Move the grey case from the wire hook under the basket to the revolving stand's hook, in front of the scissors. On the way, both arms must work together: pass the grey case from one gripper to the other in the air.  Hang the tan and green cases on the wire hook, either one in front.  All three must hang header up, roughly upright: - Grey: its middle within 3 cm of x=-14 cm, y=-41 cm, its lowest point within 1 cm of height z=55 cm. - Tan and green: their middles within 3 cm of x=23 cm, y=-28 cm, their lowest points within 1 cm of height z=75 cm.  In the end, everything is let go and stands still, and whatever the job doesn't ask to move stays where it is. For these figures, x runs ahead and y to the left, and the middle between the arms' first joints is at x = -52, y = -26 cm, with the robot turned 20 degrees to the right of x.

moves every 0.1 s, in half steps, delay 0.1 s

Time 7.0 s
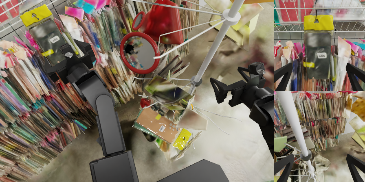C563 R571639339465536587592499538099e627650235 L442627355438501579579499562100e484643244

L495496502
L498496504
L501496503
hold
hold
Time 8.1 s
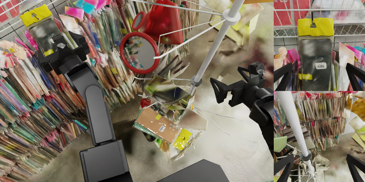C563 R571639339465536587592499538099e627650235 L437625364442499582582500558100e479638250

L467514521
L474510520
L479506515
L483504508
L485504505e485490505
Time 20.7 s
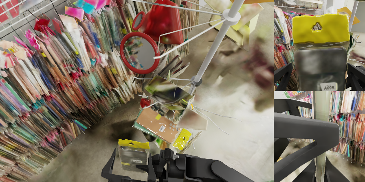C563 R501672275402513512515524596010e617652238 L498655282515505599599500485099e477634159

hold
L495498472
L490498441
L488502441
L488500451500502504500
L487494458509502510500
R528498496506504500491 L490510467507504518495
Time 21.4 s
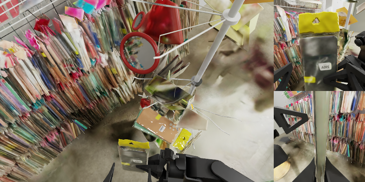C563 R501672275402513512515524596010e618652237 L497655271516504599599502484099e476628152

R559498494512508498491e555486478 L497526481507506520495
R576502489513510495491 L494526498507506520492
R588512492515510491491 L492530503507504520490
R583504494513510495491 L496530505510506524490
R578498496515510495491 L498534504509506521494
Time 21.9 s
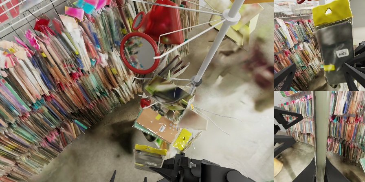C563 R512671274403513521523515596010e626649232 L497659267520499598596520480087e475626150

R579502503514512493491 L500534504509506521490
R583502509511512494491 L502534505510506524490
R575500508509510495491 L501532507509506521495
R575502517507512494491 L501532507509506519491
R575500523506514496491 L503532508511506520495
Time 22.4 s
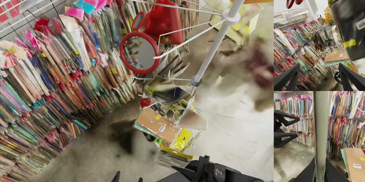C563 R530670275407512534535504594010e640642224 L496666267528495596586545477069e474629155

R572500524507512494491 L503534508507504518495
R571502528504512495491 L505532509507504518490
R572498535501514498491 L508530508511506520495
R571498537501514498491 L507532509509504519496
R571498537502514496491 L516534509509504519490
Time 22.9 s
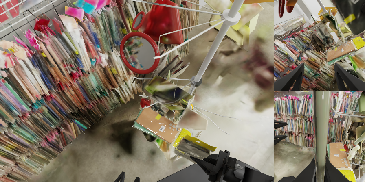C563 R546669283412512546547502588010e648636220 L497672267535492593574564478056e474632159

R571498537500516496491 L527532509511506520495
R568498535502514496491 L530532511508506517496
R568498535502514496491 L538530514509506519492
R571498539501514498491 L547530513510506522495
R570498536501514498491 L550530515510504517500
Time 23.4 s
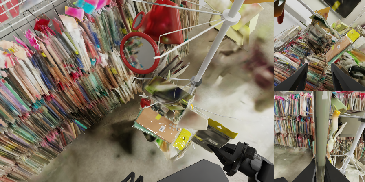C563 R560669291419513557558502581010e654632218 L502678268542491590559579480043e477636163

R545502521502508496491 L559534514511506520493
R519504506 L565538516513508525491
R507504499 L544528514507504514495
R507504499 L544530514506504516494
R507504499 L553532514512508527495
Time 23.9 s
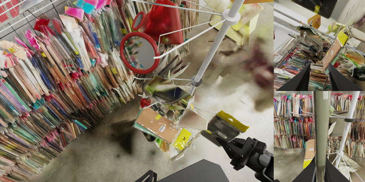C563 R568668296423512563564501577010e656629218 L516686270550491586538592487032e485643170

R507504499 L545528517507504514500
R507504499 L550526521508504512494
R504504500 L554534521510506522495
L541528522506504511500
L534522532503502503500
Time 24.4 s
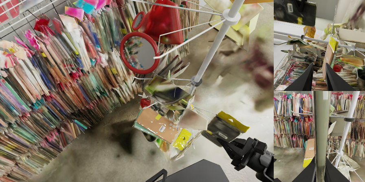C563 R568668296423513563563501577010e657629218 L526693272556494583519598494022e490647176

L530526537
L537526542501502503500
L534518538
L524518530
L518516523
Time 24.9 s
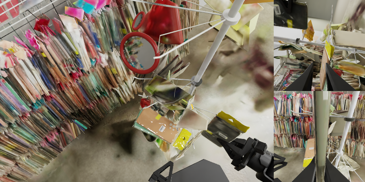C563 R568668296423513563563501577010e657629218 L533698280557494582516599496022e495651187

L519512521
L517506520
L517506520
L517504520
L518504519
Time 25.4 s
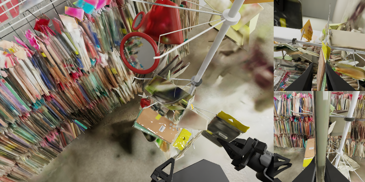C563 R568668296423513563563501577010e657629218 L535701283557495582516599496022e496652191

L516504518
L512502514
L511500511
L509496508
L509496508
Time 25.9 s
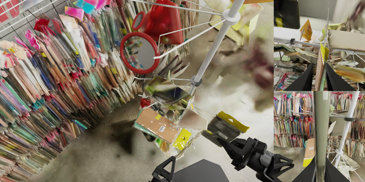C563 R568668296423513563563501577010e657629218 L537702284556495582516599495022e497653194

L509496508
L509496508
L506496507
L503498503
hold
hold
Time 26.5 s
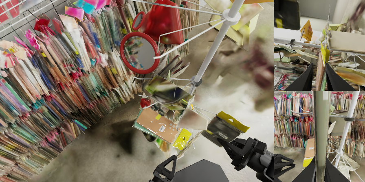C563 R568668296423513563563501577010e657629218 L538702285557494582516599496022e498653195

L504502510
L508504517
L511504520501500503500
L508506517
L503508508
L503506508
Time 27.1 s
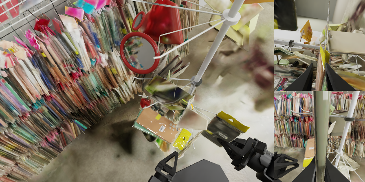C563 R568668296423513563563501577010e657629218 L540703289557494582515599497022e499653199

L507502509
L511498511
L508498508
hold
hold
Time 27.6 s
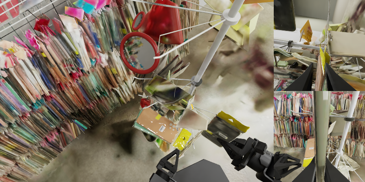C563 R568668296423513563563501577010e657629218 L541703291557494582515599497022e500654201

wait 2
L501502503
L504504506
L508502512
L511498515
L511496511
L509498510
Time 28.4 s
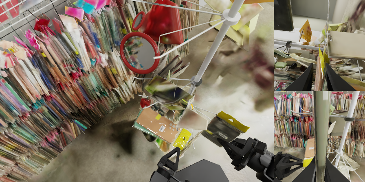C563 R568668296423513563563501577010e657629218 L542703293557495582515599496022e500654203

L509500510
L509500510
L506498507
Le492500508
L500500500500500500477e491500505
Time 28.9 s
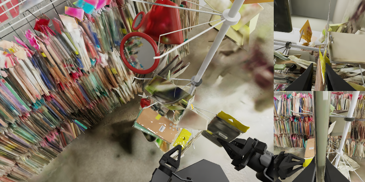C563 R568668296423513563563501577010e657629218 L544703295557494582515599497022e501654205

L497502497500502500477
L492504499499500502491
L490502498
L492500499
L490500498
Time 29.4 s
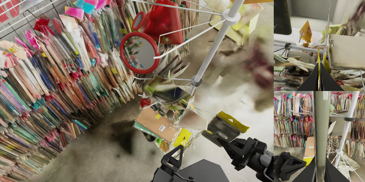C563 R568668296423513563563501577010e657629218 L545703295557494582515599496003e501654206

L492502499
L494500500
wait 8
L496502490
L491502481499500497498
L488506473
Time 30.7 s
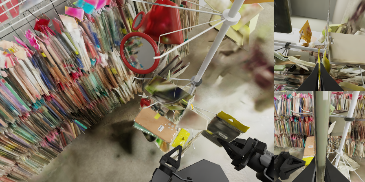C563 R568668296423513563563501577010e657629218 L543703295557494582515599497003e500654206

L492510468497500497498
L497514471
L500514478
L499514487496500498528
L501516487494500498528
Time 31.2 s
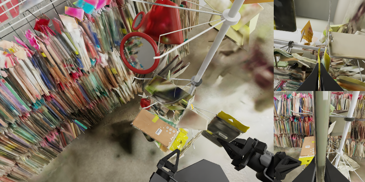C563 R568668296423513563563501577010e657629218 L542703291558493581516599497006e499654203

L501512492496500498520
L501512492
L503512493
L503512493
L504506495
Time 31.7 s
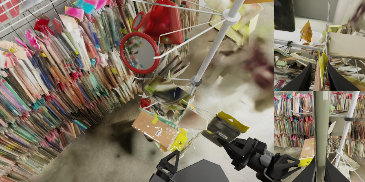C563 R568668296423513563563501577010e657629218 L541704290558493581517598496029e499654203

L493504482
L479502467
L462506467500498504500
L447508476501498507500
L441502501507500509500
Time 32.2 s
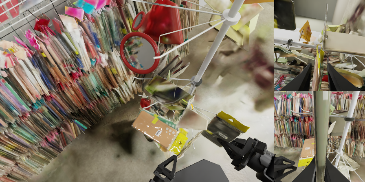C563 R568668296423513563563501577010e657629218 L537706285558495581516599495029e497653200

L444500513509500510500
L450506520505498509500
L455508514503498508500
L465510507501500507500
L466508508501498507500
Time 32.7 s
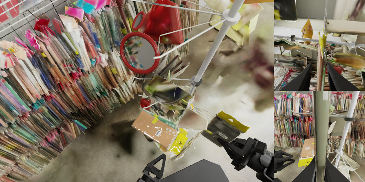C563 R568668296423513563563501577010e657629218 L528706287558493581511599501029e492653203

L467504510502498505500
L473504508502500505500
L481504505
L491502507
L496502509
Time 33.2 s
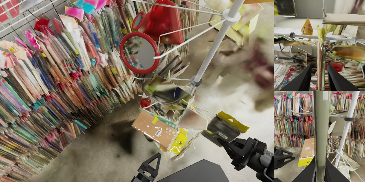C563 R568668296423513563563501577010e657629218 L524707288558494581508600502029e490652206

L500498515
L502498516
L503496512
L502500505
L503500503
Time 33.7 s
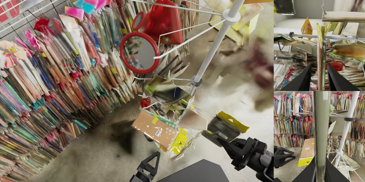C563 R568668296423513563563501577010e657629218 L523707290558494581507600502029e489652207

L502498505
L504496506
L502496505
L502496505
L502496505
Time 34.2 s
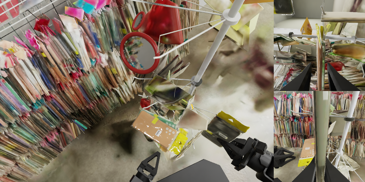C563 R568668296423513563563501577010e657629218 L523707289558495581506600502029e489652207

L503498503
hold
hold
hold
hold
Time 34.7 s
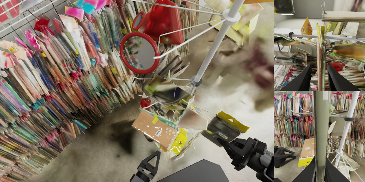C563 R568668296423513563563501577010e657629218 L523707290558494581507600502029e490652208

hold
L508500517
L516502529500498500500
L515498530
L515500521499498497500
L510506513
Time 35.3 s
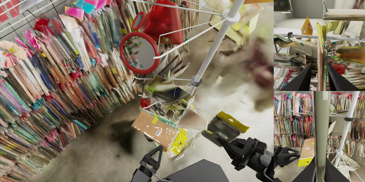C563 R568668296423513563563501577010e657629218 L526706296557493582507600503029e492653212

L509508510
L510502513
L509500510
L507502509
L508502508
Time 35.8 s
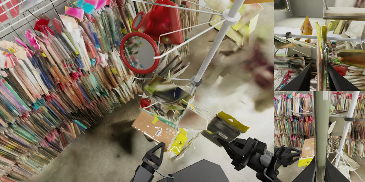C563 R568668296423513563563501577010e657629218 L528706299557494582507600503029e493653215

L505502504
L503502499
L502500496500500500486
L502498496500500500486
L503496497500500500478
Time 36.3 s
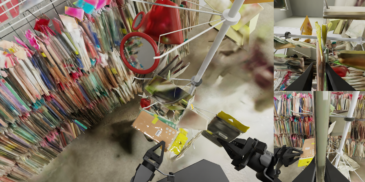C563 R568668296423513563563501577010e657629218 L528706300556494582507600502018e493653216

L502492496500500500486
L501494492500502500491
L501498487502502501491
L498504488500500500491
L498506488
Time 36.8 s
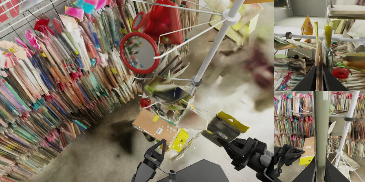C563 R568668296423513563563501577010e657629218 L529704301556493582508600503010e494653216

L497506488
L498506488
L495504491
L494502498
L494500498
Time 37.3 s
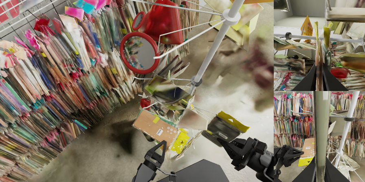C563 R568668296423513563563501577010e657629218 L529705300556493582508600503010e494653215

hold
hold
hold
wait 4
L496496494
L491490485
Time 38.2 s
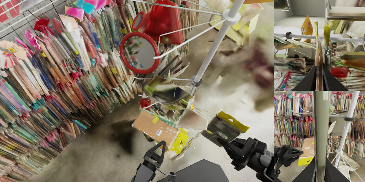C563 R568668296423513563563501577010e657629218 L529705300556493583508600503010e493653213

L478484469
L470480457
L462474451501500498491
L457468452500500496491
L469470465
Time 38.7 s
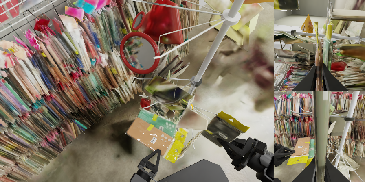C563 R568668296423513563563501577010e657629218 L522702290556494583510600500010e488652201

L463468474498500490491
L451464477491498479491
L453464473494500484491
L449468472491498485491
L446464473490498478491
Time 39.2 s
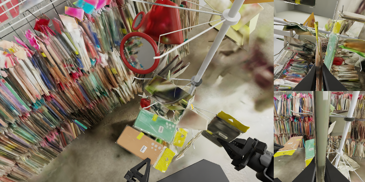C563 R568668296423513563563501577010e657629218 L513696282555494583521598494010e481648188

L452462475494500484491
L445460487490498483491
L440450498486496472491
L438436519488498473491
L439432537488498473491
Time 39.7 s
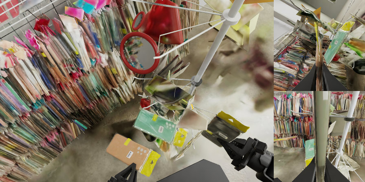C563 R568668296423513563563501577010e657629218 L499688277551494586546586479010e471641178

L442428549489498474491
L441424558491498475491
L438420560491496475491
L436424558489496474491
L440426555489498474491e450474527
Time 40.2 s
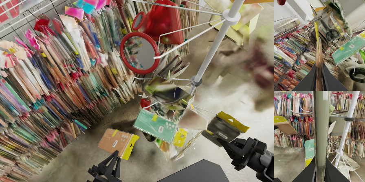C563 R568668296423513563563501577010e657629218 L485674287546495589570563467010e460635179

L437428556489498476491e451474529
L437428556488498477491
L436428553489496476491
L438430554489498476491
L435428555489496476491
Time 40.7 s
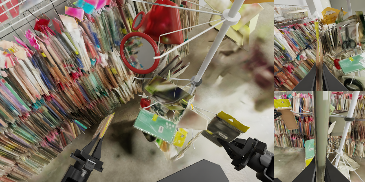C563 R568668296423513563563501577010e657629218 L472660298543497590585534460010e450629185

L437422562489494476491
L442420565486494477491
L447414569488494477491
L449410570490494478491
L453408571488494477491
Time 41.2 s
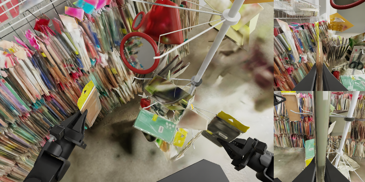C563 R568668296423513563563501577010e657629218 L463643311541500591591507459010e444626193

L453410571486494477491
L454408572488496477491
L458412573488496477491
L462422575488496477491
L467430573488496477491
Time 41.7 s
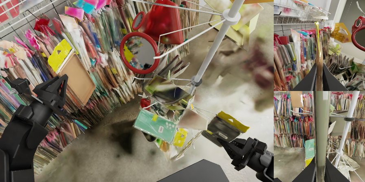C563 R568668296423513563563501577010e657629218 L452619329539504592590477463010e438621208

L471454568493496482491e502494572
L478474558498498490491e506498563
L475492548498498490491
L480494531499498493491
L482498527
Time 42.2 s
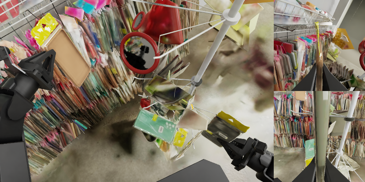C563 R568668296423513563563501577010e657629218 L445610340538506592588465467010e437618221

L489508526
L488510529
L492504523
L496502520
L496504520
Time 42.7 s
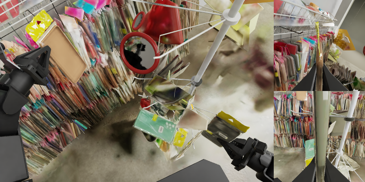C563 R568668296423513563563501577010e657629218 L441611343537506593587464467010e436617224

L495504522
L492504523
L494504524
L496502520
L503500514
